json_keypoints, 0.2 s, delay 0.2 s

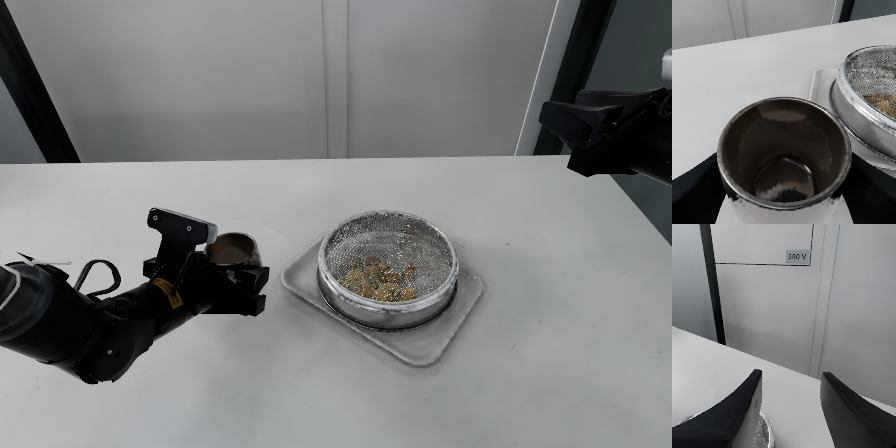R 398 -256 296, 86 50 -5, 50 -86 -1, 40. L 399 116 73, 82 -35 -45, -39 -92 0, 74. Camera -1 -31 488, 76 2 -65, 1 -100 -2
{"right": {"points": [294.2, -316.6, 302.4, 382.7, -230.4, 296.2, 412.9, -282.2, 295.8]}, "left": {"points": [300.1, 158.5, 127.0, 380.1, 72.8, 73.6, 417.2, 159.1, 73.2]}}

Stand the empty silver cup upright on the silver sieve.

{"right": {"points": [294.3, -316.5, 302.2, 382.9, -230.3, 296.2, 413.0, -282.3, 295.7]}, "left": {"points": [316.5, 106.9, 168.1, 393.6, 19.3, 121.3, 431.1, 84.2, 121.6]}}
